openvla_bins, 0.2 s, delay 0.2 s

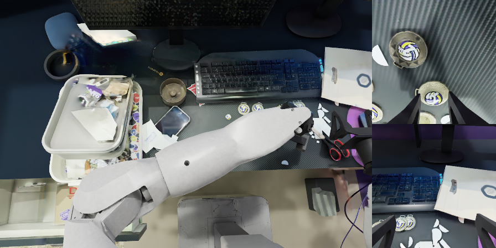R 457 -26 615, -4 -84 54, 100 -2 4, 89. L 240 37 711, -2 23 97, -40 89 -22, 31. Camera 714, 3 -23 -97

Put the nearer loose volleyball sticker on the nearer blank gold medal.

128 128 128 128 128 128 253 128 129 129 128 128 128 89
